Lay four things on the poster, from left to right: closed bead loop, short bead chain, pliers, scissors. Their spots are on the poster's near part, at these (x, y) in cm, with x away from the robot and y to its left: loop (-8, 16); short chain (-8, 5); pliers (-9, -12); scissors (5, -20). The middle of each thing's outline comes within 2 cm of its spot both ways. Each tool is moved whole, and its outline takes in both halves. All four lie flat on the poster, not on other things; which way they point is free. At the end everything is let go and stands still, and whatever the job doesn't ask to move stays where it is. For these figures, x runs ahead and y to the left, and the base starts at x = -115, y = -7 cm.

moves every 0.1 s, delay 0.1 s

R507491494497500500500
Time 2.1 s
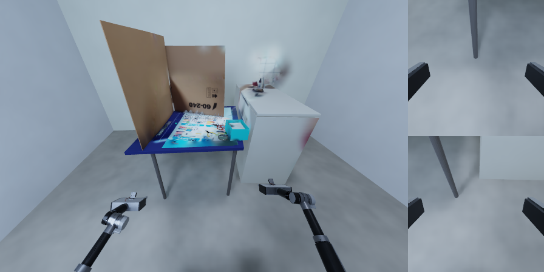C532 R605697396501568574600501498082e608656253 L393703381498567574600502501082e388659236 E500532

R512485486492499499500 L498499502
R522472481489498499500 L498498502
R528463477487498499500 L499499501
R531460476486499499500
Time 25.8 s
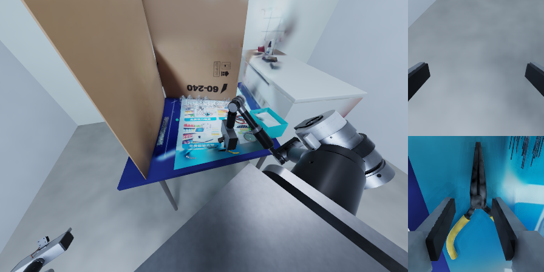C546 R534658372501600499487501599030e597637341 L325699270451568555576502565082e415655157 E460545

R499494502
hold
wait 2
R505492510500501500500
R510484521500502500500
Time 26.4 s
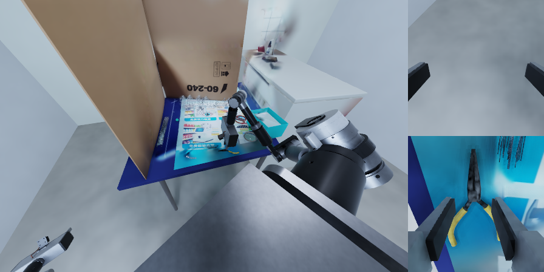C546 R534654373500600499486501599030e595635345 L325699270451568555576502565082e415655157 E460545

R516476533501503500500
R520470541501504500500
R521468544501505500500
R521469543500505500500
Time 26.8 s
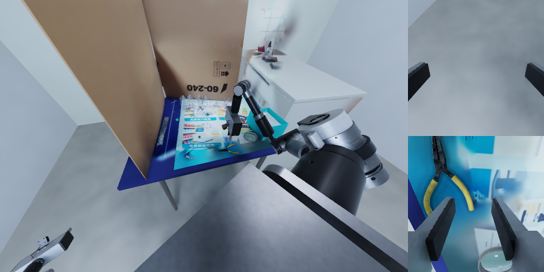C546 R541644386500600499491501600030e596629352 L325699270451568555576502565082e415655157 E460545

R519480538500507500500
R517490534501509500500
R516501531500509500506
R516509529500509500506
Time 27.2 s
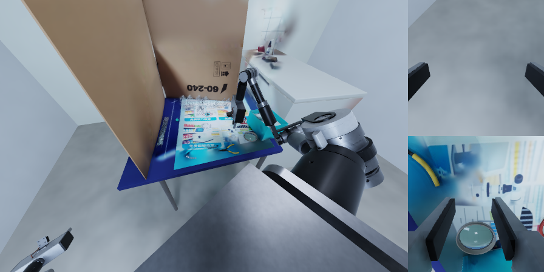C546 R548638402500600499502501600031e598622359 L325699270451568555576502565082e415655157 E460545

R515511528500509500500
R515512527499509500500
R514513527500509500500
R514513527500509500500
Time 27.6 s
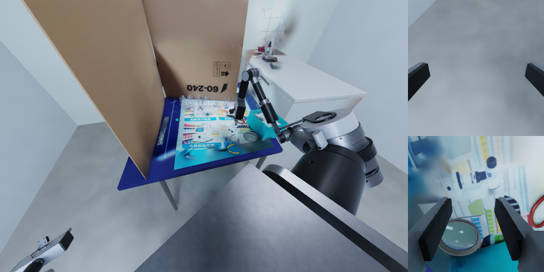C546 R554642414500600499515501599035e600619360 L325699270451568555576502565082e415655157 E460545

R514513527500509500506
R514513527500509500506
R514512527499508500500
R514512527499508500500
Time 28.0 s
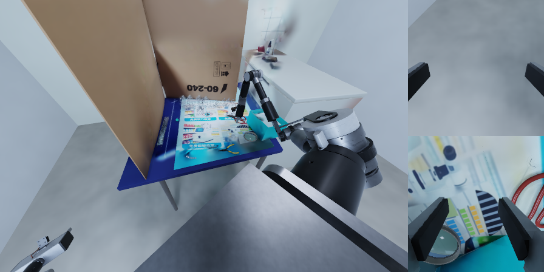C546 R560648426499600500528501596041e601618362 L325699270451568555576502565082e415655157 E460545

R513512527500509500500
R513512526500509500500
R508507515500505500500
R506506513500504500500
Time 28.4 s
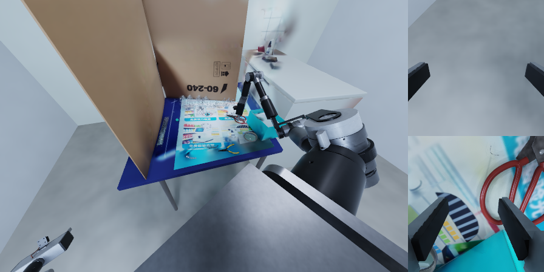C546 R565653437499600499540501592041e599615364 L325699270451568555576502565082e415655157 E460545

R508507516500505500500
R508507515500505500500
R505505510500503500500
R504503508500503500500
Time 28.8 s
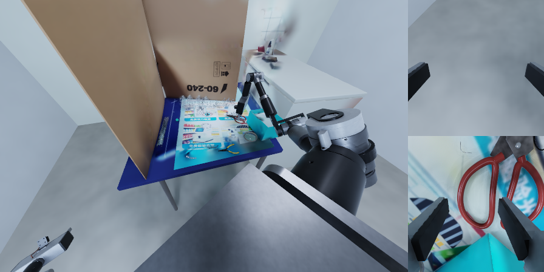C546 R568656443499600500545501589041e598614366 L325699270451568555576502565082e415655157 E460545

R503503508
R503503507500502500500
R503502506
R502502505500502500500
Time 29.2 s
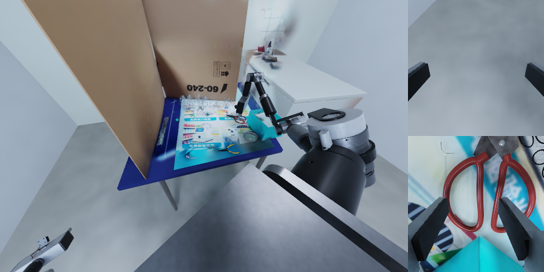C546 R569657446499600500548501587041e597612367 L325699270451568555576502565082e415655157 E460545

R502502504
R502502504
R502502504500501500500
R501501503
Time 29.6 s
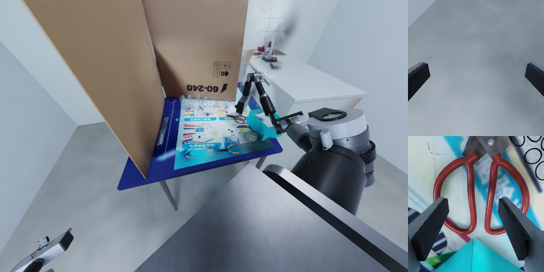C546 R570658447500600500550501587041e596612368 L325699270451568555576502565082e415655157 E460545

hold
hold
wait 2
R501504501
R502508501
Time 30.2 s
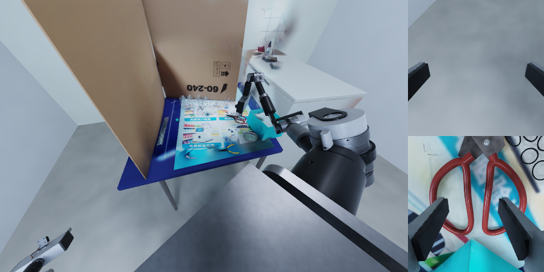C546 R570658448499600500551500586041e596611368 L325699270451568555576502565082e415655157 E460545

R502509500500499501500
R501509500
R501510500
R501510500
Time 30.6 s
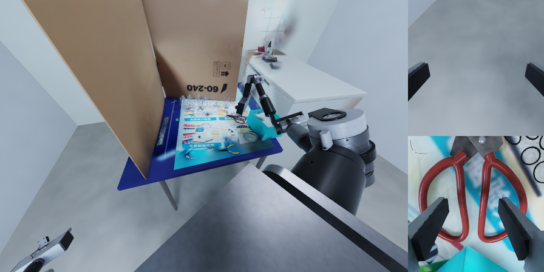C546 R571661449499600500550500587041e596612367 L325699270451568555576502565082e415655157 E460545

R501508500
R500506500
R499502500500500500474
R500500500499500500474
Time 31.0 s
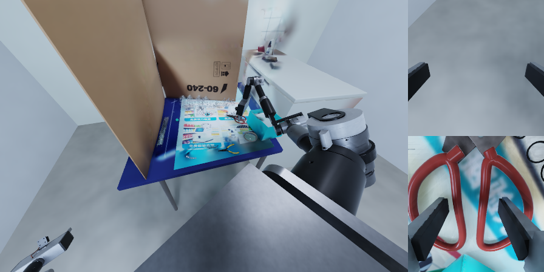C546 R571664449499600500550500587034e596613367 L325699270451568555576502565082e415655157 E460545

R500500500500500500489
R500500500500500500489
R500501500500500500489
R500493500
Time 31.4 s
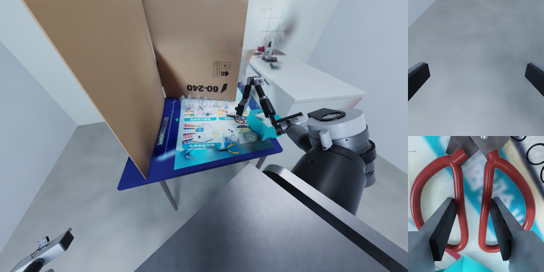C546 R571664449499600500550500587027e596613367 L325699270451568555576502565082e415655157 E460545

R500486500
R500476501
R500469501
R500480501
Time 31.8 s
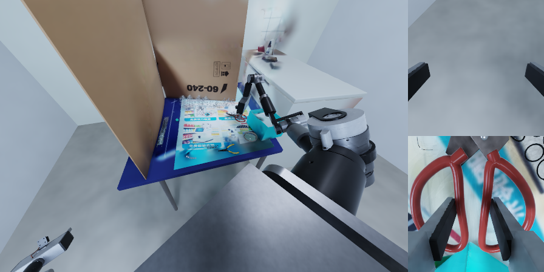C546 R571658448499600499549502587027e596611368 L325699270451568555576502565082e415655157 E460545

R500494501
hold
hold
R495492489
R490484478
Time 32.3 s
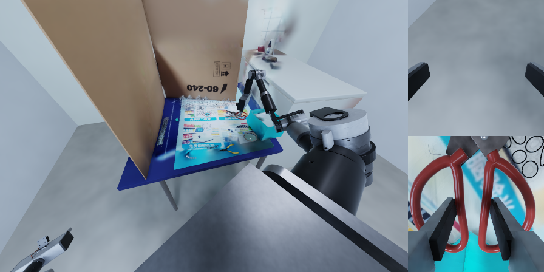C546 R571653448499600500550501587027e596610369 L325699270451568555576502565082e415655157 E460545

R488483473
R488485472
R487494470
R486502469
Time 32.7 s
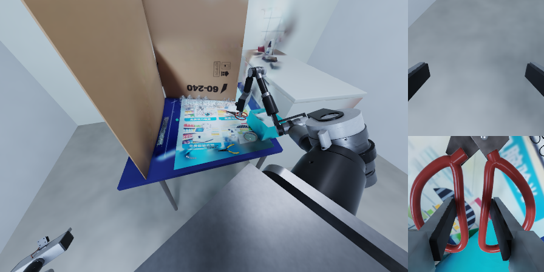C546 R566647437499600500550500587027e599614365 L325699270451568555576502565082e415655157 E460545

R487510469
R487513471
R488515471
R488516471
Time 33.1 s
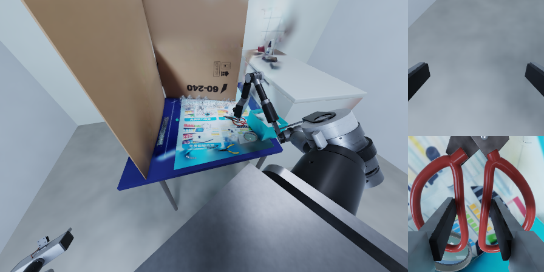C546 R561650424499600500550500587027e601621359 L325699270451568555576502565082e415655157 E460545

R488516471
R487515471
R489522476
R493527483
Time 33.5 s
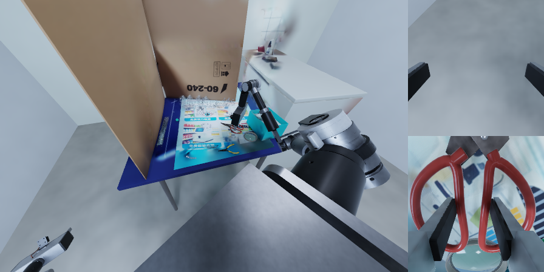C546 R556657412499600500550500587027e602627352 L325699270451568555576502565082e415655157 E460545

R497519490
R499508496
R500503499
R500503500
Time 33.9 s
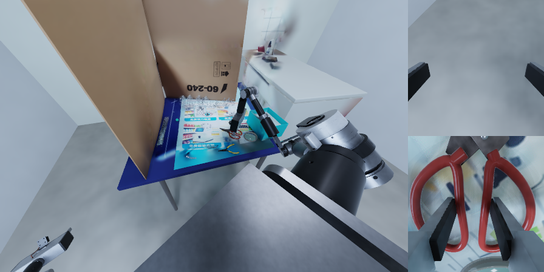C546 R555664408499600499549501587027e603630347 L325699270451568555576502565082e415655157 E460545

R500503500
R500502499500499500514
R500501500500499500514
R500501500500500500505
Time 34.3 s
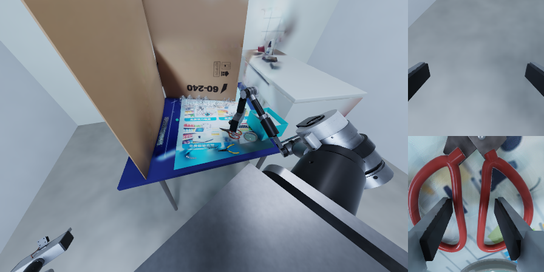C546 R554664409499600500550500587037e603630347 L325699270451568555576502565082e415655157 E460545

hold
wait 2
R500493500
R500486500
R500476501
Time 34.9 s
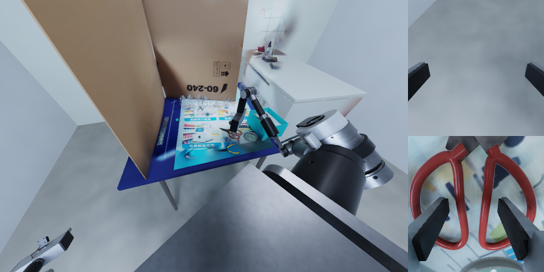C546 R555663408499600499549501587040e603630348 L325699270451568555576502565082e415655157 E460545

R500469501
R499480502
R499494502
hold
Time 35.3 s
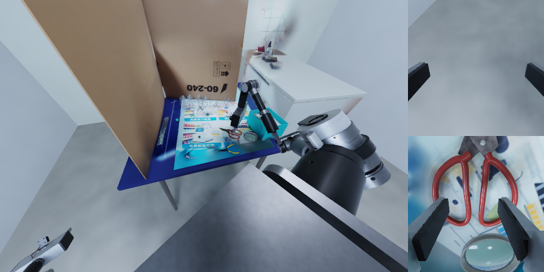C546 R554654408499600500549501587040e601628351 L325699270451568555576502565082e415655157 E460545

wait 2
R490492493
R480484485500499500500
R469475480
R463471477500498500500
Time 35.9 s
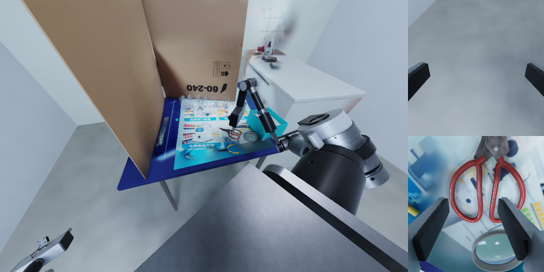C546 R550650404500600499549501587040e597628353 L325699270451568555576502565082e415655157 E460545

R459469475500497500500
R458469474501497500500
R463480478501496501500
R468491481500495501500
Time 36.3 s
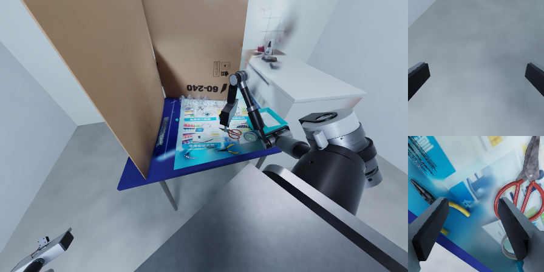C546 R533638393500600499546501589040e582628357 L325699270451568555576502565082e415655157 E460545

R471502481500495500500
R471508481500495500500
R472511481500495500500
R472513481500495500500e488506494
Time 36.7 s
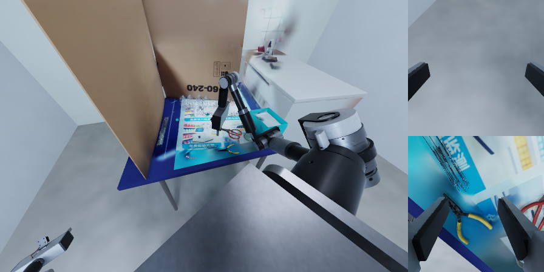C546 R522639385500600499540501592040e572630355 L325699270451568555576502565082e415655157 E460545

R472513481500495500500e488506494
R474513481500495500500
R473513481500495500495
R473513481500495500495
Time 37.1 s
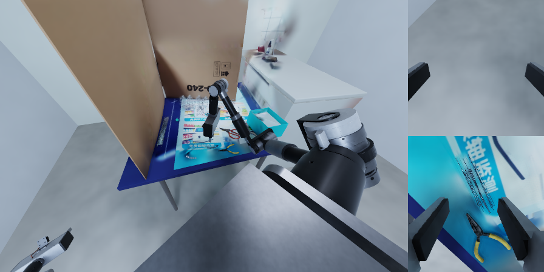C546 R510644377499600499533501594039e566632352 L325699270451568555576502565082e415655157 E460545

R472513480500496500500
R472512480500496500500
R472512480500495500500
R473513481500495500500
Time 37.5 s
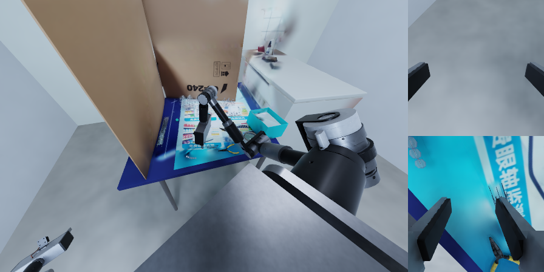C546 R498649369499600500527500596036e559635348 L325699270451568555576502565082e415655157 E460545

R475513482499495500500
R478510484499496500500
R483508488500497500500
R487506490
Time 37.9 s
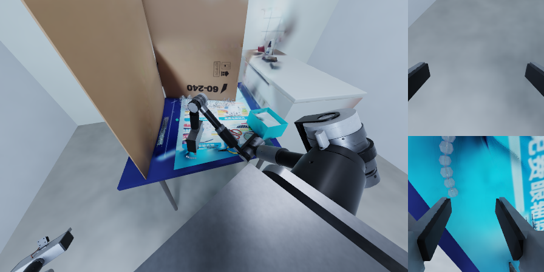C546 R489654362499600499521501598036e554636344 L325699270451568555576502565082e415655157 E460545

R489505492500498500500
R490504494
R493503495
R494503495500499500500
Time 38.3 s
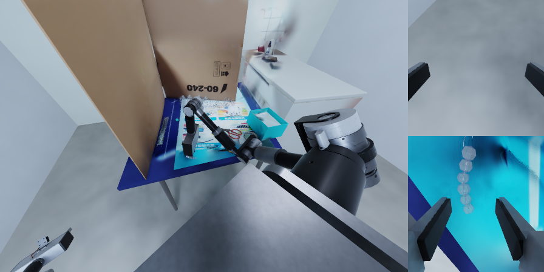C546 R485656359499600499519501598036e551637342 L325699270451568555576502565082e415655157 E460545

R495502496
R496502497500499499500
R496502498
R496501498
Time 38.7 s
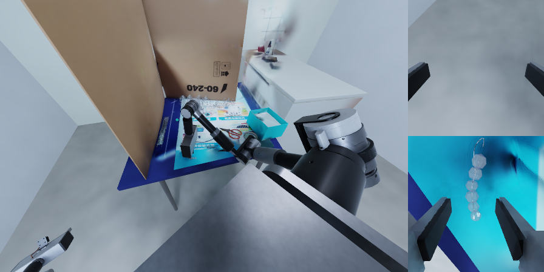C546 R483657358500600499518501598036e549637341 L325699270451568555576502565082e415655157 E460545

R497501498500499500500
R497501498
R499501499
hold
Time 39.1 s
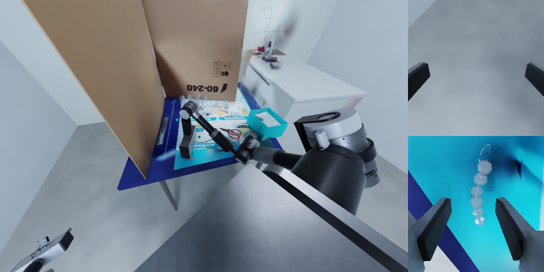C546 R482658357500600499517501599036e549637341 L325699270451568555576502565082e415655157 E460545

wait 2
R500504500
R500507501500501501500
R500509501
R501510500
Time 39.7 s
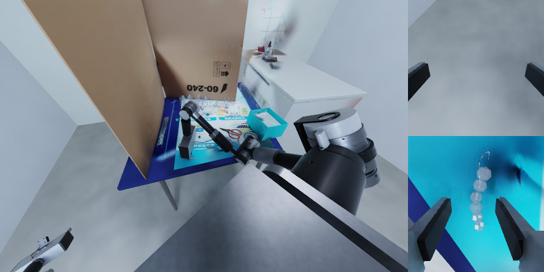C546 R480659357499600499517501598036e549638340 L325699270451568555576502565082e415655157 E460545

R501510500
R500510500
R500508500
R501505500
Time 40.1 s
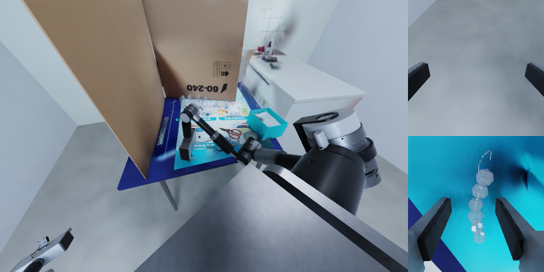C546 R480663357499600499518501598036e551639339 L325699270451568555576502565082e415655157 E460545

R501503500500500500465
R500501500500500500465
R500500500500500500489
R500500500500500500491
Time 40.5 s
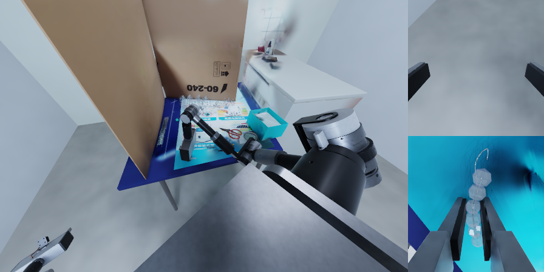C546 R480664357499600499518501598011e551639339 L325699270451568555576502565082e415655157 E460545

R500500500500500500491
R500500500500500500491
R500493500
R500486500
R499476500
R499469500
R498480501
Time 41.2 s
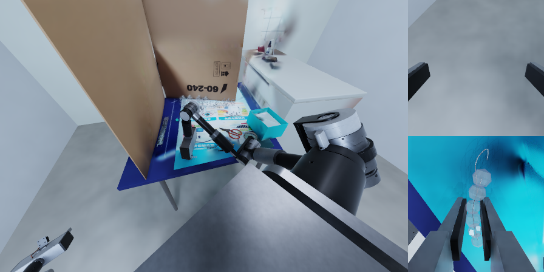C546 R482658357501600499518501598011e549638341 L325699270451568555576502565082e415655157 E460545

R499494501
hold
hold
hold
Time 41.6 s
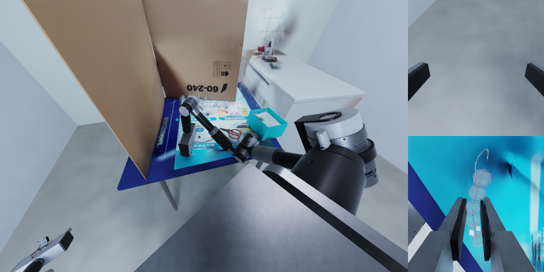C546 R481654357500600500517500598011e548636342 L325699270451568555576502565082e415655157 E460545

R513503505
R527507510
R533509513
R533509512500501500491
R525518509
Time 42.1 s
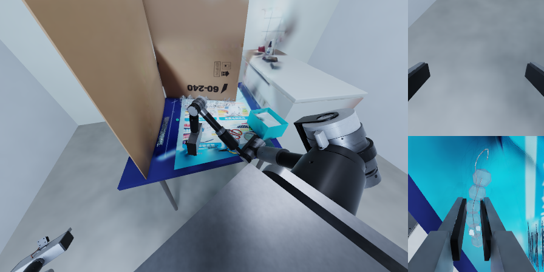C546 R491657361499600499518501598011e556638343 L325699270451568555576502565082e415655157 E460545

R516525506
R509517502
R504507500
R501504500
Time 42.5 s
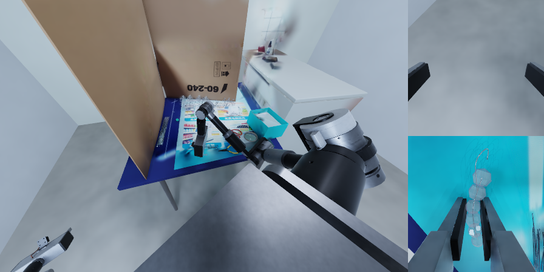C546 R497663363499600499519501598011e565640341 L325699270451568555576502565082e415655157 E460545

R500502500500500500516
R500500500500500500516
R500500499500500500506
hold
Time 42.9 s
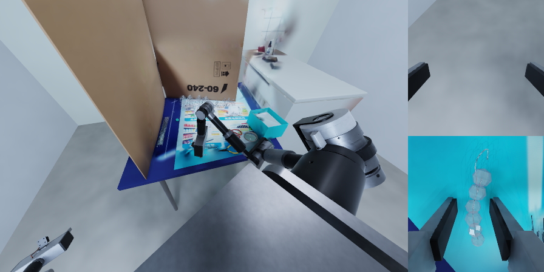C546 R497664364498600499519501598026e565640341 L325699270451568555576502565082e415655157 E460545

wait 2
R500493500
R500486500
R499476500
R499469501
